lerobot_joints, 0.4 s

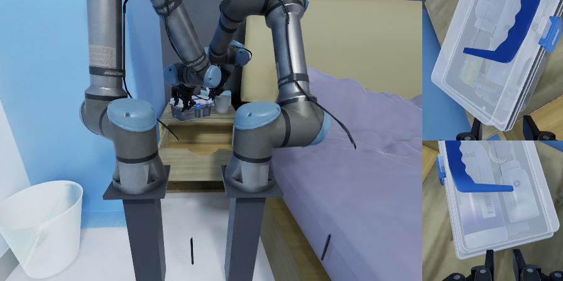R joints -81 -121 -89 -53 114 -105, 684 -84 102, 5 44 -90, 90 36 23, 23. L joints 48 -82 134 -155 -55 -3, 526 83 84, 53 28 -80, -42 -73 -53, 47. Camera -563 -1 375, 91 -7 -40, -6 -100 3
{"right_j1.pos": -81.4, "right_j2.pos": -121.1, "right_j3.pos": -88.8, "right_j4.pos": -53.0, "right_j5.pos": 113.7, "right_j6.pos": -104.7, "right_grip.pos": 26, "left_j1.pos": 48.4, "left_j2.pos": -81.8, "left_j3.pos": 133.9, "left_j4.pos": -155.1, "left_j5.pos": -55.2, "left_j6.pos": -2.6, "left_grip.pos": 54}

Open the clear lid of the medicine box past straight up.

{"right_j1.pos": -78.9, "right_j2.pos": -124.5, "right_j3.pos": -72.7, "right_j4.pos": -75.3, "right_j5.pos": 109.4, "right_j6.pos": -102.2, "right_grip.pos": 27, "left_j1.pos": 52.3, "left_j2.pos": -85.5, "left_j3.pos": 126.6, "left_j4.pos": -145.2, "left_j5.pos": -60.4, "left_j6.pos": -16.9, "left_grip.pos": 54}
